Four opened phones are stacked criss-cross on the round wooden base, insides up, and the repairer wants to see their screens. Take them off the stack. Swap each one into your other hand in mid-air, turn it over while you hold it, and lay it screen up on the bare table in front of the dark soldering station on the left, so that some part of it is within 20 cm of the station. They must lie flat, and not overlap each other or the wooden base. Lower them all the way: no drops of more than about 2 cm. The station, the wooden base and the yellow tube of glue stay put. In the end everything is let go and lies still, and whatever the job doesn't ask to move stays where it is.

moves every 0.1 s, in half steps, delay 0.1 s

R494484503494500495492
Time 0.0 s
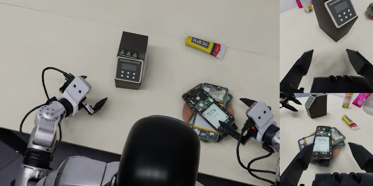C568 R561717325437545563569497572083e579698250 L469728342561548563568509427083e438702267

R487468505487502491492
R460462516483502488495
R439466522481502490500
R440482518483500492500
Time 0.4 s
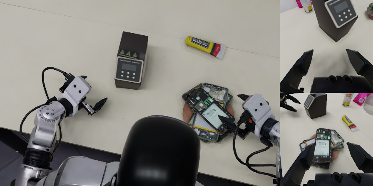C568 R556711328440553561570497572075e581696254 L469728342561548563568509427083e438702267

R453514509479502490500
R463534506481502490500
R467538507483502492500
R473534505487500493500
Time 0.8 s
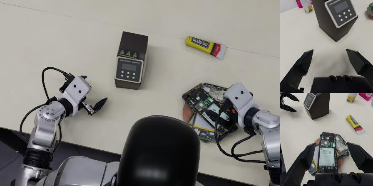C568 R548713330444562555570500572075e581695262 L469728342561548563568509427083e438702267

R485522505490500495500
R494520501493500493500
R500520502493502493500
R500520502493502493500
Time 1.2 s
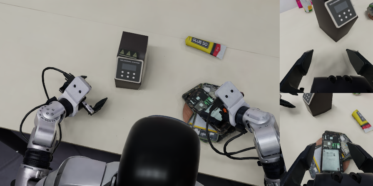C568 R546717330445566551570502572075e581696265 L469728342561548563568509427083e438702267

R500518504493502493500
R502514504494502495500
R502514504
R502514502
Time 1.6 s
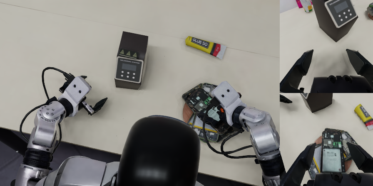C568 R545720330447570549570503571075e580696266 L469728342561548563568509427083e438702267

R502510504
R502506502
R502502504
hold
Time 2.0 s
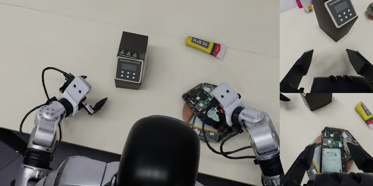C568 R545721330447570549570503571075e580696266 L469728342561548563568509427083e438702267

hold
hold
hold
R500504504499502492500
R497510506497502486500
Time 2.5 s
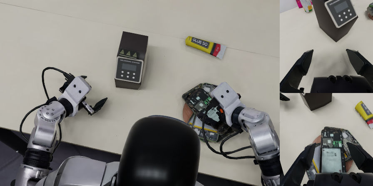C568 R546722331448570549571502571075e580696267 L469728342561548563568509427083e438702267

R498516502497502488500
R498518498
R500516498
R500516500
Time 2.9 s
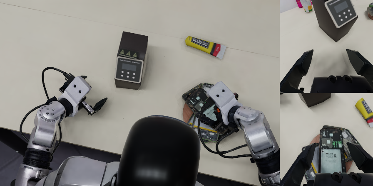C568 R545724331453573549571499570075e579697268 L469728342561548563568509427083e438702267

R504518502
R504512500
R502506500
hold
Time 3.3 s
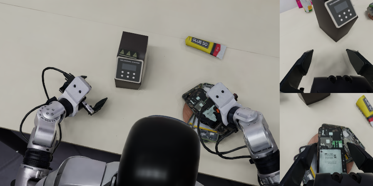C568 R546726332453573549571499570075e579697267 L469728342561548563568509427083e438702267

hold
hold
R500502498500500500460 L504488500499504492500
R500502498500500500460 L506478499498508484500
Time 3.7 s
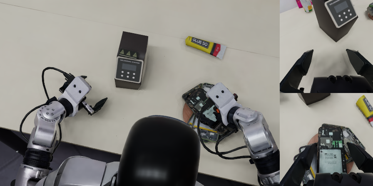C568 R546726332453573549571499570069e579697267 L469728343561548563568509427083e438702268

R500502498500500500460 L514458497499512474500
R500502498500500500460 L520444498499514470500
R500492498498500500460 L528438497497516468492
R500484498 L530440497495516467492
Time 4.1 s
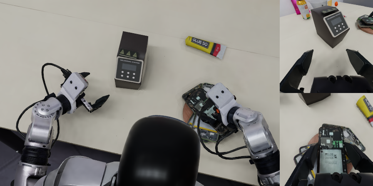C568 R545726332453573549571499570063e579697267 L473720343573537557562498422080e438702270

R500466500503498512490 L533442495495516467495
R498450502507496525490 L535442494495516467500
R493434505514494538490 L537444494495516467500
R493426507516496542490 L539444494495516467500
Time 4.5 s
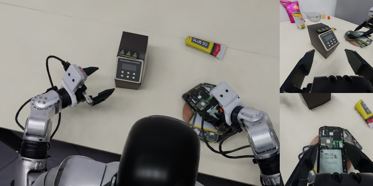C568 R546720331445567550570505571063e580697266 L479710342584523549553486416075e438703274

R493420509517494546490 L541444492496516465500
R491418509517494546490 L541446492496516465500
R491420509515494548490 L543446490496518465500
R489420507515494548490 L543446490495518467500
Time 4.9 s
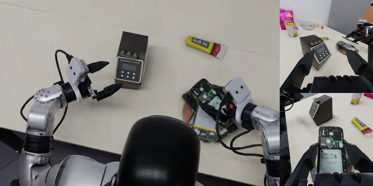C568 R545709333429547553566517573063e579698265 L487700342591506541542476412075e440704278

R489420509515494548490 L545450491493518467500
R489418509517494546490 L545452491493518467500
R487418509517492546490 L547454491494518465500
R487418509517492546490 L549454491493518467500
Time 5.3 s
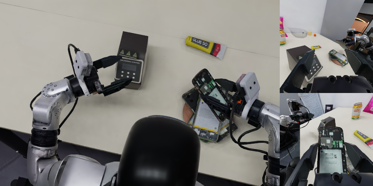C568 R544699334420526554559527576063e577699266 L493692341594491534530469410075e443706282

R485418510517492548490 L551456489493518467500
R483418510515492548490 L553458490495518467500
R481420508515492548490 L556460488495520467500
R479422508515492546490 L558462488495520467500
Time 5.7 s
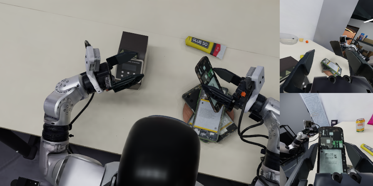C568 R541685336415495552547536581063e573702270 L503683340593471524512462408075e450709287

R477426510515494546490 L558464488495520467500
R475426509515492546490 L560468488495518467500
R473430509516492544490 L558474486497518470500
R473436509516492540490 L554480486497518472500
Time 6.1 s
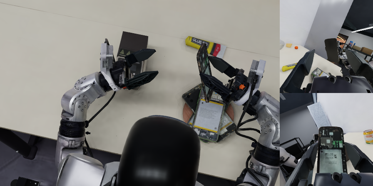C568 R537675339418469549535541584063e567705275 L512678338587454517496459409075e458712290

R475450505513494530490 L541488488500514480500
R476460503511494525490 L531492491500512484500
R476468501510494523490 L523496490501510488500
R474470501510494521490 L521496490501510490500
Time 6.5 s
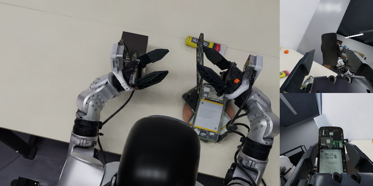C568 R534669341424454546527541587063e561707278 L517676338582445513487459410075e464713290

R474474499508494517490 L519496490501508492500
R476476497508492515490 L517494492501508492500
R480480496507492511490 L513494491503508494500
R478482496508492515490 L517494492502506496500
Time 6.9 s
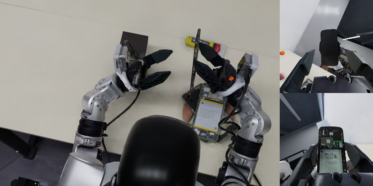C568 R532668342428447545524542588063e557708279 L519676337580442512484459410075e466713290

R477482494510492519490 L521494490502506498500
R474484495512492521490 L523494488
R480490496509494513490 L519496490
R485492494506494505490 L515496492
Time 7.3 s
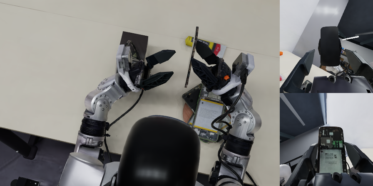C568 R530666342434437542518540590063e553709279 L520676337580441511483460410075e467713291

R487492493504494500490 L511494493
R487492493504494500490 L511494493
R487492493504494500490 L511494493
R487492493504494500490 L511494493
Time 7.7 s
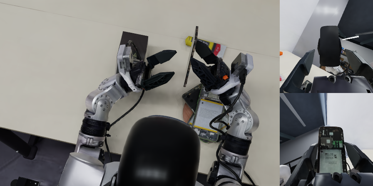C568 R530666342434437541518540590063e553709279 L521676337580441511483460410075e467713291

R491492493 L507496495
R492492495 L504498496
R496492496
R498494498
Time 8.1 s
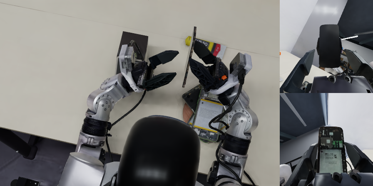C568 R529665342434437540517539590063e553709279 L522676336580441509481460410075e468713291

hold
hold
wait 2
L504494498502498496500
L510488499503496494500
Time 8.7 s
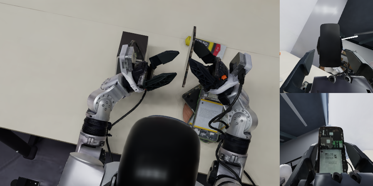C568 R529665341434436539516539591063e553709280 L522675336580441509481461410075e468713291

L516490500502496496500
L516494500
L517498496
L512500497
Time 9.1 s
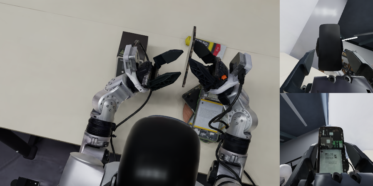C568 R529665341434436539516539591063e553709280 L525674336579439510481461410075e470713291

L515500495
L514500497
L514500497
L508500499
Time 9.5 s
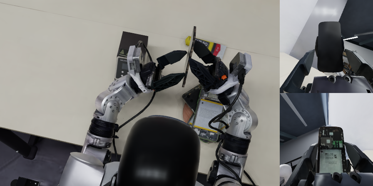C568 R529665341434436539516539591063e553709280 L527674335579439509481462409075e471714291

hold
hold
hold
L502500500502500500460
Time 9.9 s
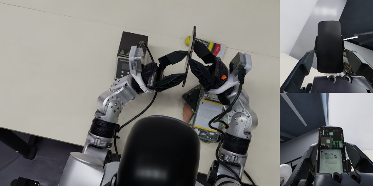C568 R529665341434436539516539591063e553709280 L527674335579439509481462409075e472714291

L502500500502500500460
L500500500500500500460
L500500500500500500460
L500500500500500500460
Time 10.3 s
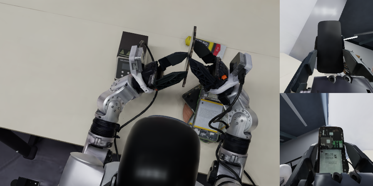C568 R529665341434436539516539591063e553709280 L527674335579439509481462409063e472713291

R504500498500500500520 L496500500
R510500497500500500520 L492500501
R523506494491506493517 L476502501501500510490
R533510495483512486500 L462504500502500520490
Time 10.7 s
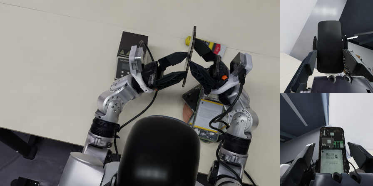C568 R530665341433437540516539590082e554709279 L526675336580441509483462409063e469713291

R541520492476520477500 L450510495503500528490
R543530492472524475500 L447514488503500530490
R539540490471526473500 L445522484505500533490
R535544490471526473500 L446524480504500535490
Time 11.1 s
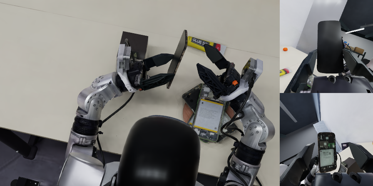C568 R537670340431455556534549580082e559710274 L518679335590458509491461408063e460711291

R531548491471526473500 L450528477504500535490
R531550491471526473500 L452530475504500535490
R529552493471526471500 L454532475505500533490
R529554491471526471500 L456534477506500535490
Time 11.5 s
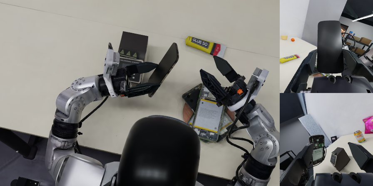C568 R541678338434477572553554565082e563710268 L509685331598480508500462407063e449708288

R527558493471526471500 L458538478506498535490
R525558491469528471500 L460542482506496537490
R525560493469528471500 L461546484506496537490
R523560490469528471500 L463546484508498537490
